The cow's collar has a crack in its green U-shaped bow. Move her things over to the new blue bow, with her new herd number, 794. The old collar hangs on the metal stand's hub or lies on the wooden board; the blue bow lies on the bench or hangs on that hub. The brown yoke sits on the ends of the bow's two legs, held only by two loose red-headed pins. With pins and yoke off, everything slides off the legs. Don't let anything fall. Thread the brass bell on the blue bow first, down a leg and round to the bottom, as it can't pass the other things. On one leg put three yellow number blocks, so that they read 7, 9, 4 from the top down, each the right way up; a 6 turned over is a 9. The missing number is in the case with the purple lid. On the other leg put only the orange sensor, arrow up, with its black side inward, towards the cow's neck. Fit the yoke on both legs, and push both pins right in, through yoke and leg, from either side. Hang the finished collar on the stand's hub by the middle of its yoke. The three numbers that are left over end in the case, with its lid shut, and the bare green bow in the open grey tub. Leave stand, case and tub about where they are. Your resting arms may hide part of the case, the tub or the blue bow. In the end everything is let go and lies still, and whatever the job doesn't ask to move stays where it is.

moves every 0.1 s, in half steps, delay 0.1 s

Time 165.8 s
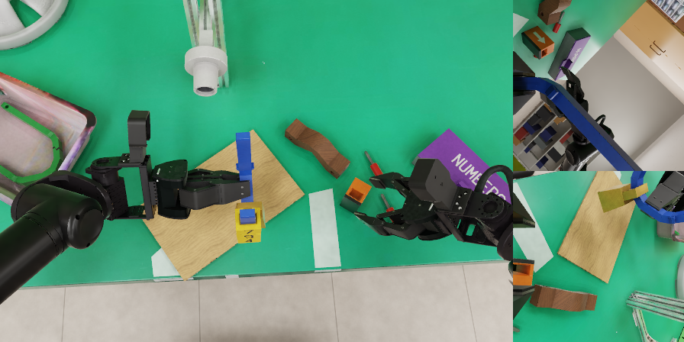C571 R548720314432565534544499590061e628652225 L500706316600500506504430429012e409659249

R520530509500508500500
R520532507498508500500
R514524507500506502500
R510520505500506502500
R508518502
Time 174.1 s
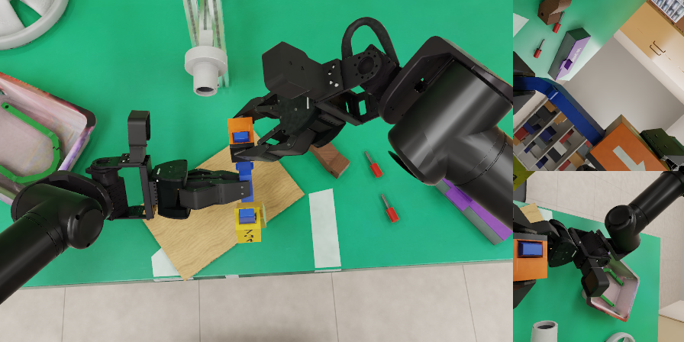C571 R495676322424565494491499600044e596646265 L500706316600500506504430429012e409659249

R502566500
R502560498
R502538498
R500520500
R500512500498500500519
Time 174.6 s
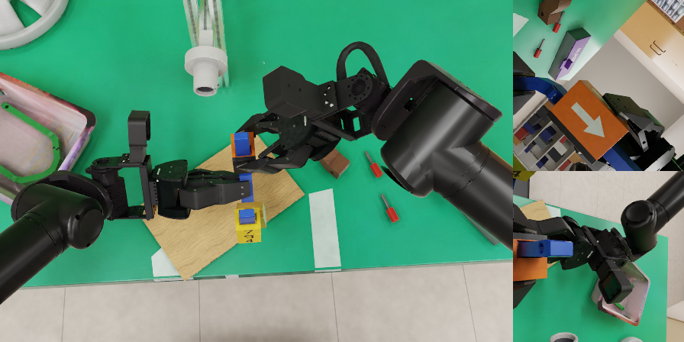C571 R496687322424565494491499600044e596651263 L500706316600500506504430429012e409659249

R500506500498500498519
R500502500500500500515
R498500500500500500505
hold
hold
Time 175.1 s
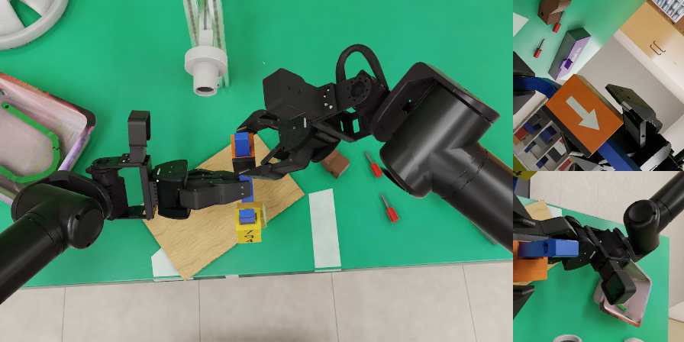C571 R496688322424565493491500600061e596651263 L500706316600500506504430429012e409659249

hold
R522482503
R548464505
R563454512502504500500
R561492519502516498500
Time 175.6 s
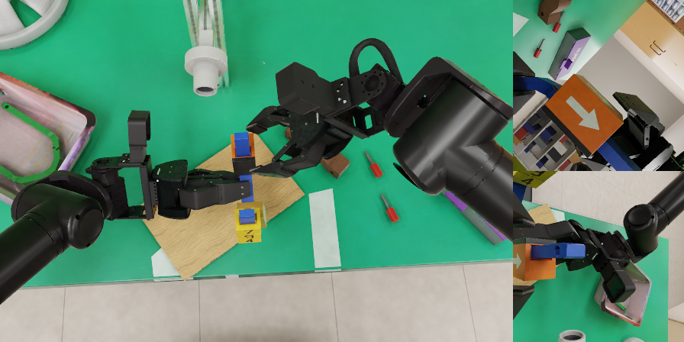C571 R501684322424565493491500600061e599650262 L500706316600500506504430429012e409659249

R555530523500526498500
R545546515496522498500
R539552514496522498500
R537558518498526498500
R535558514498524498500
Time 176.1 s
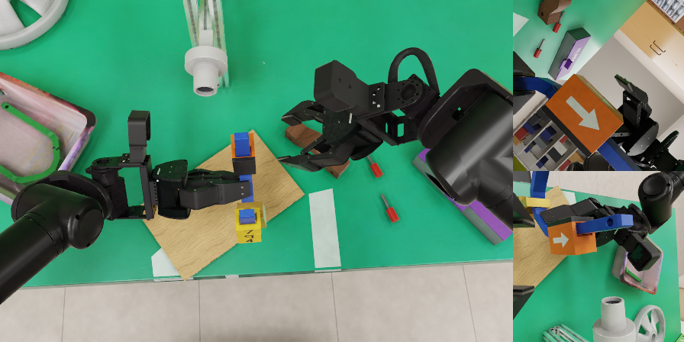C571 R513691328426566508511500599061e606651256 L500706316600500506504430429012e408659249

R535558514496524498496 L494504502500488500490
R535562518496526498500 L490508505500478500490
R533560514498524498500e501534476 L490510499498478500490
R535560514498524498500e499536474 L492510500498480500490
R535562516496526498500 L492508502500478498490
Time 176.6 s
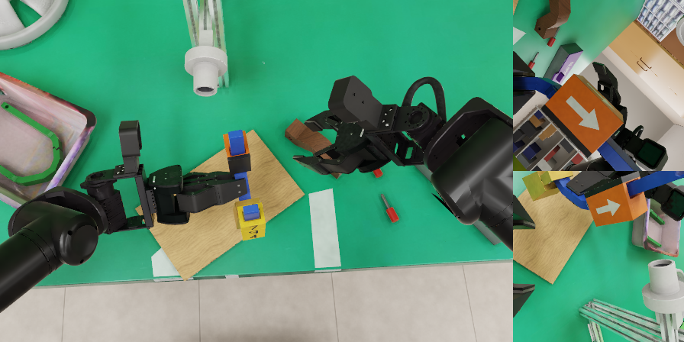C571 R521705334431568524532500595058e608658251 L498708317598501520515430430012e404661244

R529560514496524498500 L492508502500478498490
R529560514498524500500 L492510498500478500490
R531562516498526500500 L492508500500476500490
R531560514496524498500 L492508500500478498490
R525554511496520498500 L494508500500482498490
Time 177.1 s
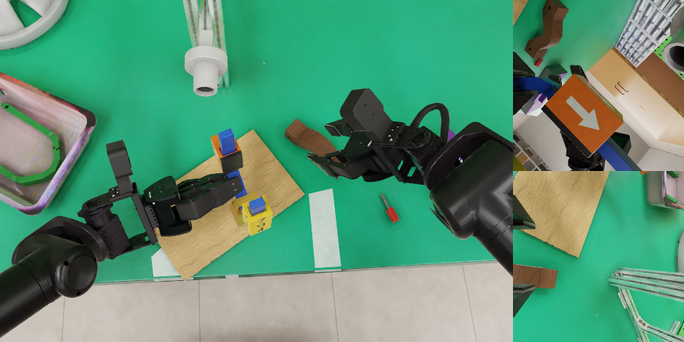C571 R530719339439570538553499585058e607664246 L495710319592501540530430435012e400663237

R521546511498518500500 L494506500500484500490
R520540509498516500500 L496504500500486500490
R516534507498514500500 L498502498500488498490
R512526505498512500500 L498502498500490498490
R506518502498506502500
